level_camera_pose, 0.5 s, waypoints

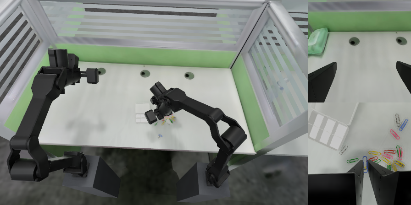R 55 771 420, -15 97 20, 87 3 49, 5. L -307 564 519, 3 63 78, 100 1 -4, 86. Camera 845, 2 84 54, 100 -3 0
R514693355485597520587503549005 L423641380503563578600501496086

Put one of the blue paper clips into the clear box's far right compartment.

R497695360477594526572499569002
